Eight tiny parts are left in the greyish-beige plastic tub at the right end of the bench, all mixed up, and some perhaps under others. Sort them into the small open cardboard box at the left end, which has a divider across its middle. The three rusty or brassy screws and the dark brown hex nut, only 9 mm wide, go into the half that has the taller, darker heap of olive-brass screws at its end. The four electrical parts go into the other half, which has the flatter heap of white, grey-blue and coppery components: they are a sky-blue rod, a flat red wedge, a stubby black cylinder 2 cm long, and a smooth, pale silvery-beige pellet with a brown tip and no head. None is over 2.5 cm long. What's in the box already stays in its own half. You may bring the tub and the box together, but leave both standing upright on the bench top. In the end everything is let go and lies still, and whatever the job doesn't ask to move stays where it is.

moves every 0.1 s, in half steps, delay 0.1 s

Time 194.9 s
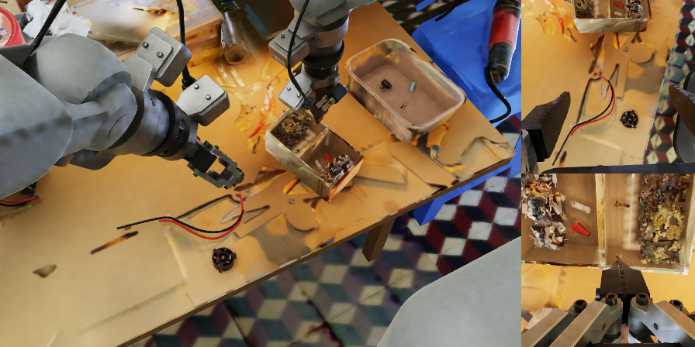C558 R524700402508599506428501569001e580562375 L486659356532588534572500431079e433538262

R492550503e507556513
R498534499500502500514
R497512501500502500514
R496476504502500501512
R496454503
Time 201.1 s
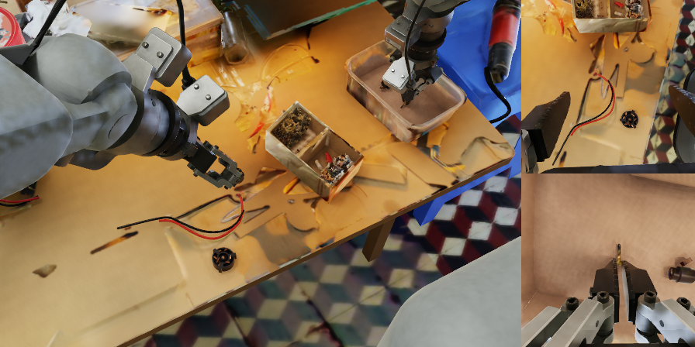C558 R570712425508599508427500568006e615575379 L486659356532588534572500431079e433538262

R496502498
R496502498
R496500498
R496490498
R496480498
R497454501
R499434502
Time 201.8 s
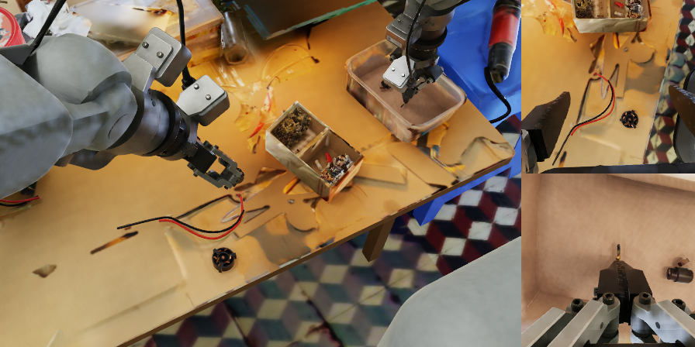C558 R569710424507600507427500568003e616574378 L486659356532588534572500431079e433538262

R492416498
R486410493
R489442495e522480491
R496478498e515500496
R502500496
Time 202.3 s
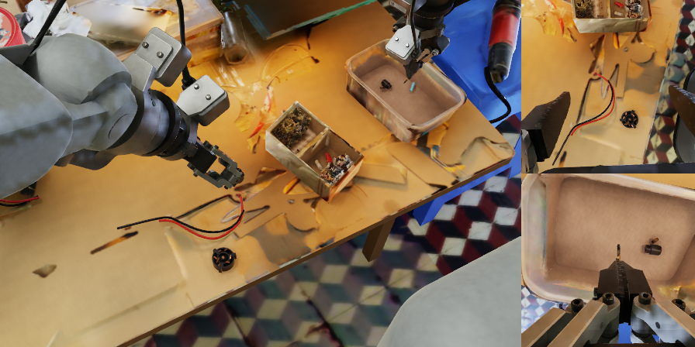C558 R567694424507599508427500568003e620566376 L486659356532588534572500431079e433538262

hold
hold
hold
R474498485
R446496473
R451498473
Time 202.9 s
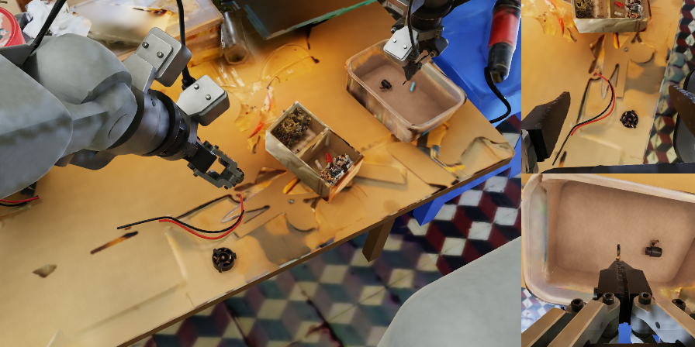C558 R564694423507599508428500569003e620566377 L486659356532588534572500431079e433538262

R454500475
R450502470
R434498462
R435498465e470518507
R435500465e470522507
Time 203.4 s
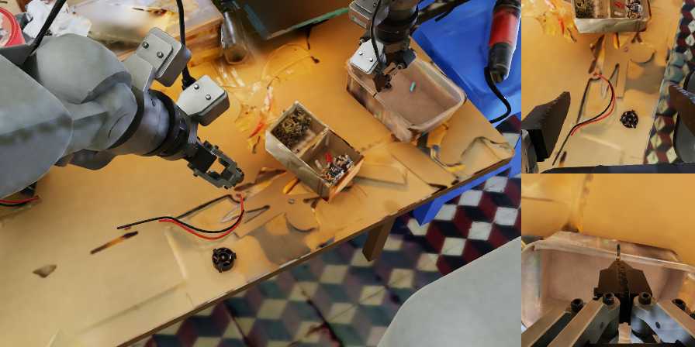C558 R551693416507599508427500569003e611566378 L486659356532588534572500431079e433538262

R433502464
R434500462
R433498464
R436498468
R437504469
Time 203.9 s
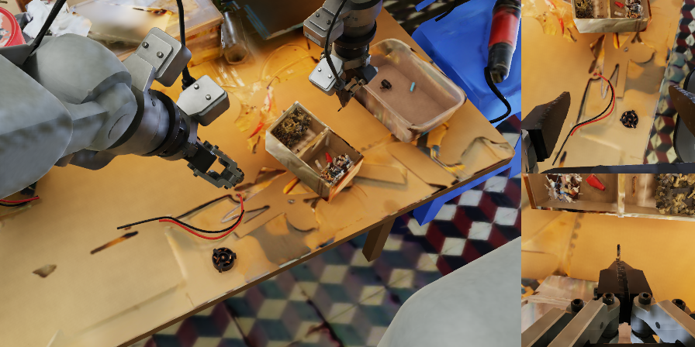C558 R534693407507599507427500568003e602570379 L486659356532588534572500431079e433538262

R437510469
R437512469
R453534478
R469558486
R485558490
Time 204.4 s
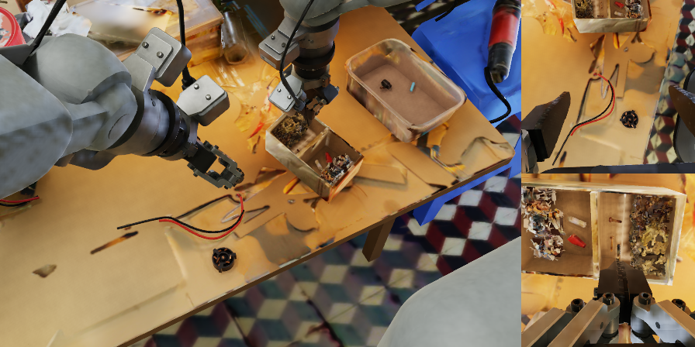C558 R520698400506600507427500568003e590574379 L486659356532588534572500431079e433538262

R494550495
R500546504
R504532502501500498514
R504514502501500498507e500516500
R500490504e506500501
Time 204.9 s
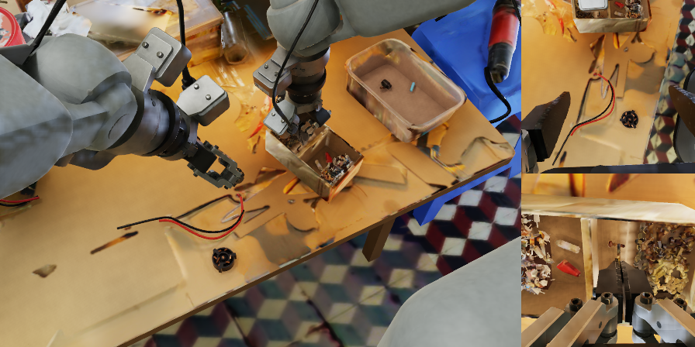C558 R519709398507599507427500568008e586581379 L486659356532588534572500431079e433538262

R501476503
R502452505
R502436505
R511432514
R521434520
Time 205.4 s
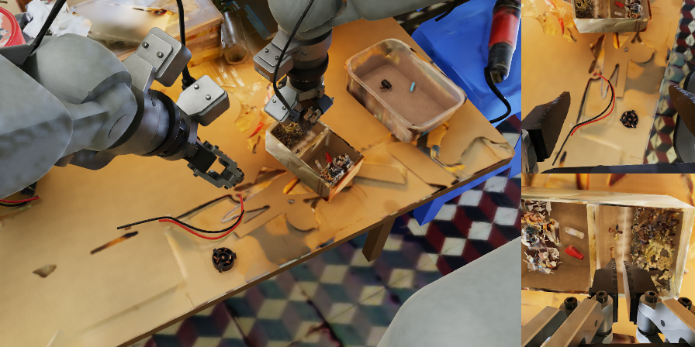C558 R520699399508599507427501568009e589577379 L486659356532588534572500431079e433538262

R517460515
R505486507
hold
hold
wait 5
R524502519500502500519
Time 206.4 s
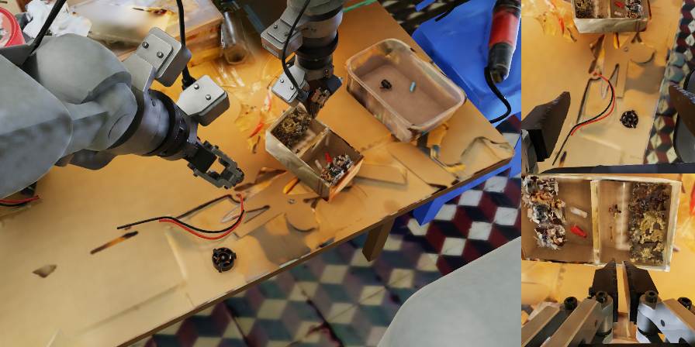C558 R522693402507599508427500568009e593572379 L486659356532588534572500431079e433538262

R545502539499506502519
R547502544500508500514
R545500548500508500500
R547500548499506502500
R561500557502508501500
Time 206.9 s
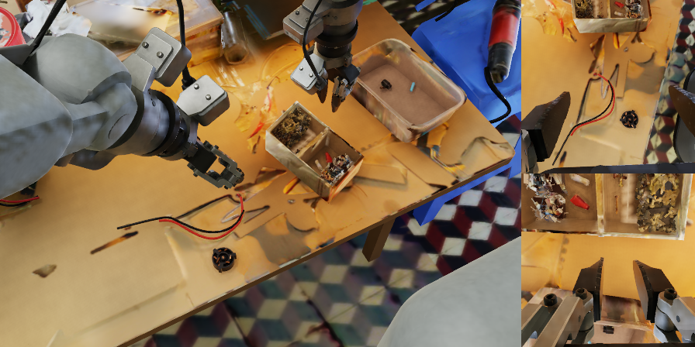C558 R531694409507600506429501571028e599572379 L486659356532588534572500431079e433538262

R560500555502508501500
R556500553500508500500
R559500557500510500500
R559502557502510501500e538520499
R560504555500508500500e538524499
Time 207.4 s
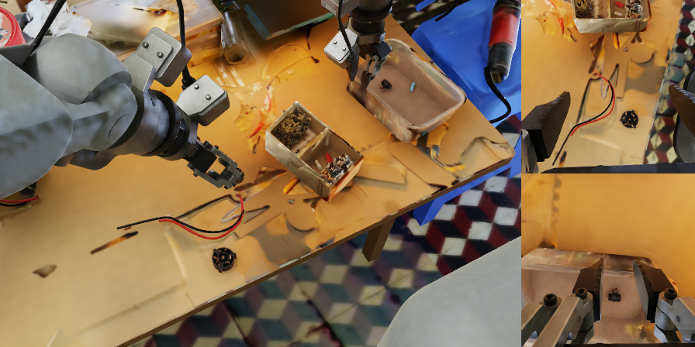C558 R545694422507600505434501575028e607573379 L486659356532588534572500431079e433538262

R550504548498508504500
R529500535501506503500
R528500530
R523500525500504500500
R531500527
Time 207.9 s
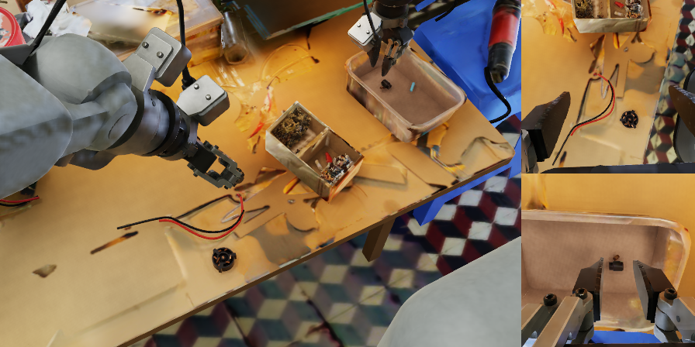C558 R554695430506600504437500578028e612576379 L486659356532588534572500431079e433538262

R527500522
R521502517500504500500
R517502515
R516502513
R514500512
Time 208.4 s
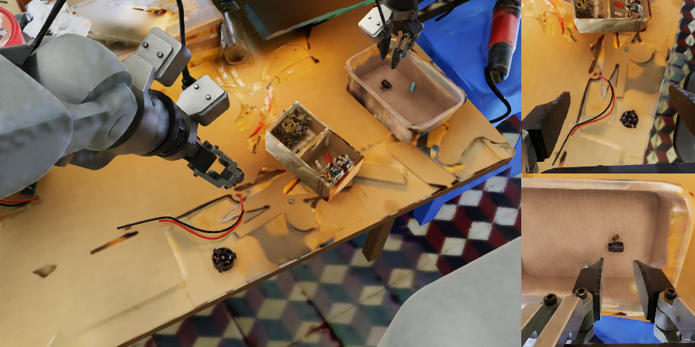C558 R559695434506600504439501579028e613577379 L486659356532588534572500431079e433538262

R514500512499504502500
R514500512
R512500511
R504500506
hold
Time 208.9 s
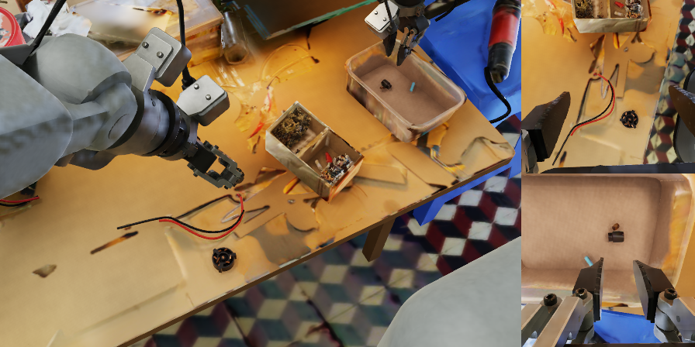C558 R562695436506600504440501580028e614578379 L486659356532588534572500431079e433538262

hold
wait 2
R496524498
R494552495
R496572491
R496576494
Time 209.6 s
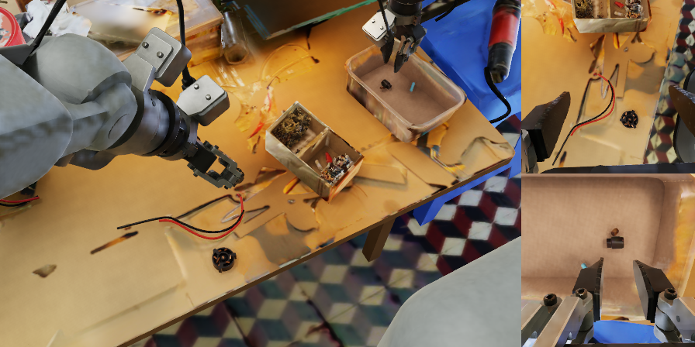C558 R561702436505600504440500580028e612581379 L486659356532588534572500431079e433538262

R499546497
R501526498
R500516504
R499514502500500500472
R497508501500500500472
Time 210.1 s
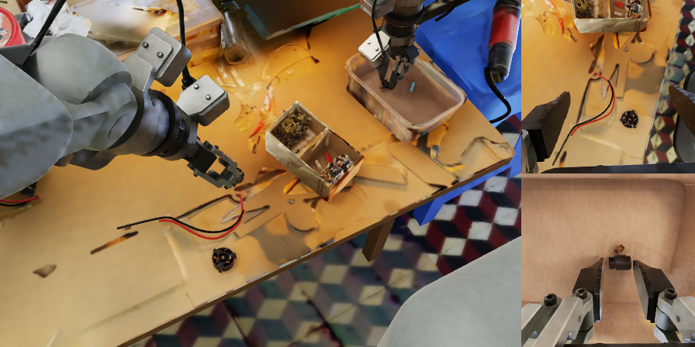C558 R561711435506600503440501580023e610587379 L486659356532588534572500431079e433538262

R496502503502500501482e505508498
R497502501502500501483e507508499
R499502497500500500483
R501502498500500500483
R501492498
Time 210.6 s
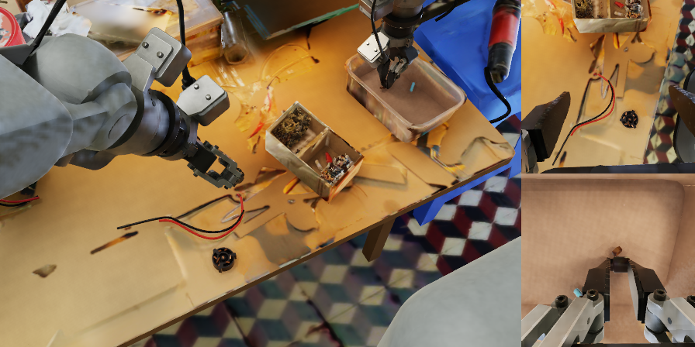C558 R561712436505600504440500580018e610588379 L486659356532588534572500431079e433538262

R501484498
R500458500
R501438503
R493418501
R489408495
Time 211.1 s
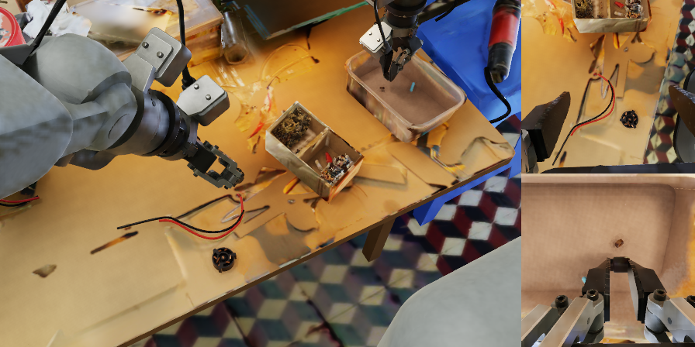C558 R561703435506600503440501580018e613583379 L486659356532588534572500431079e433538262

R490440497
R495476502e512498499
Re507510499
hold
hold
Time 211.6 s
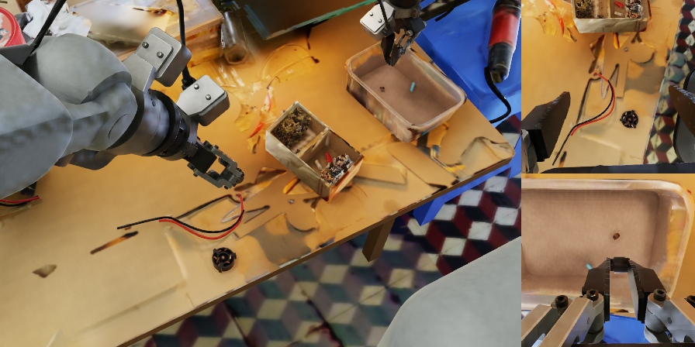C558 R559694434505600504440500580018e616579379 L486659356532588534572500431079e433538262

hold
hold
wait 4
R483500476501496498490
R466500452501494498490
R463500454500492500490
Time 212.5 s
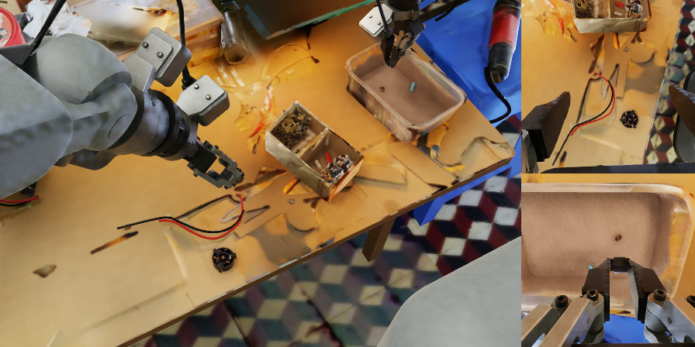C558 R558694431506600504440500580018e616578379 L486659356532588534572500431079e433538262

R464498455500492500490
R460498451501492498490
R450498439500490500490
R466498461502494501490e497504501
R470496462502494501490e497506501
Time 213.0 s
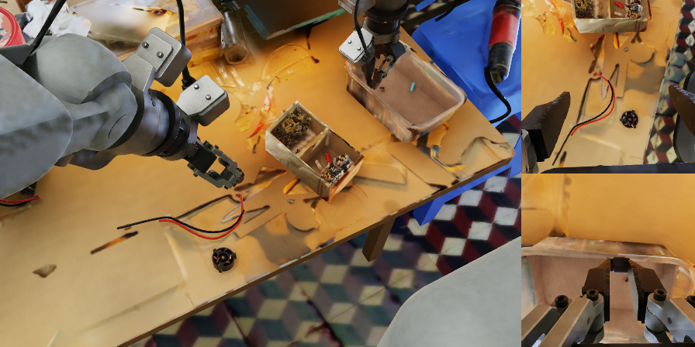C558 R549694419507600505435500576018e614577379 L486659356532588534572500431079e433538262

R463498450500494500490
R451502433498490499490
R465500458500492500490
R469500460500494500490
R463500452503494499490
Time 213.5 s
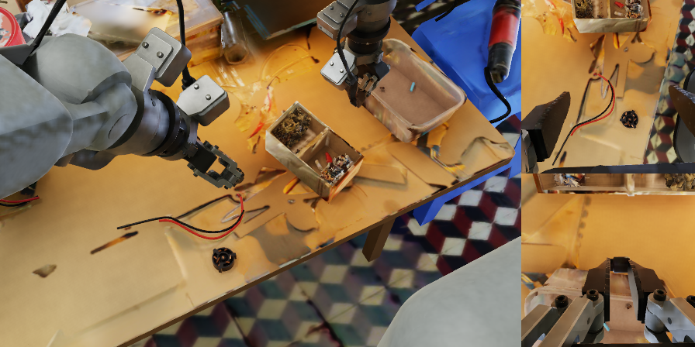C558 R541693408507600506431501573018e612577379 L486659356532588534572500431079e433538262

R449498436500490500490
R466498461500492500490
R469500464500494500490
R463504452503494499490
R450508435500490500490
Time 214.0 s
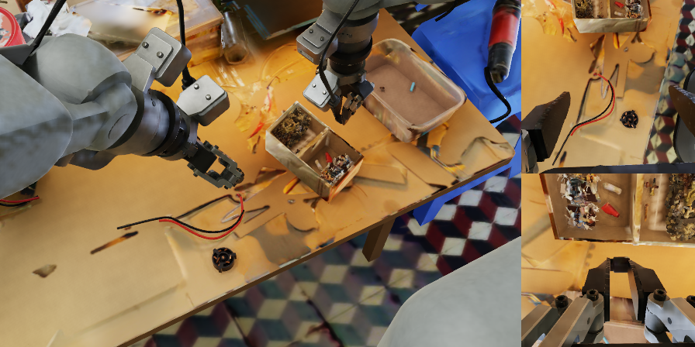C558 R533693398508599508428500570018e607577380 L486659356532588534572500431079e433538262

R469506455500492500490
R479528471
R478550473500496500490
R480554470
R491550487
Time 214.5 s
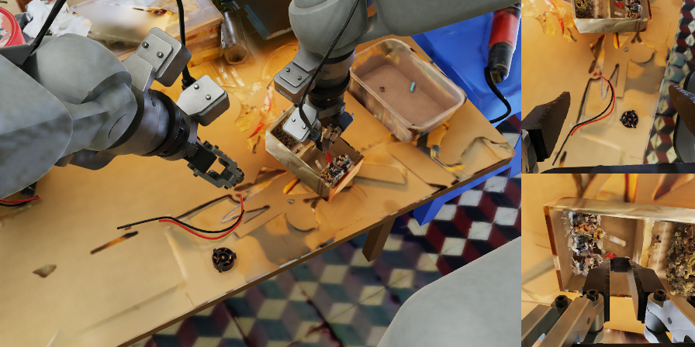C558 R525700388507599508424500566018e600581380 L486659356532588534572500431079e433538262

R500552500
R502536501501500498514
R503514499500500500506
R499480502500500500505
R499456502e502462501
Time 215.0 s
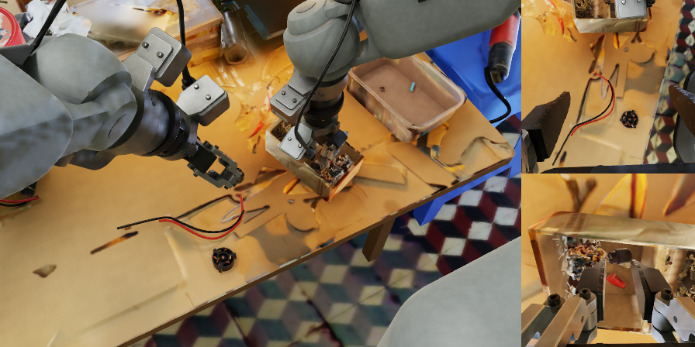C558 R525707387508599508424501565024e598585380 L486659356532588534572500431079e433538262

R506428514e517442502
R521414529
R518444522
R504480506
R501500494
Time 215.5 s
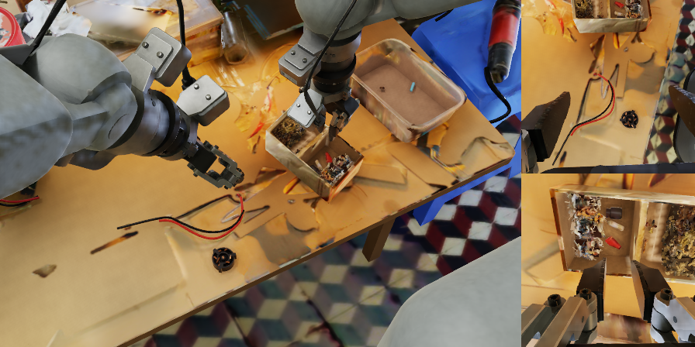C558 R527692391508599509425500566024e602575380 L486659356532588534572500431079e433538262

hold
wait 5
R521502520
R542502541500502500500
R546502546
R545502548502506501500
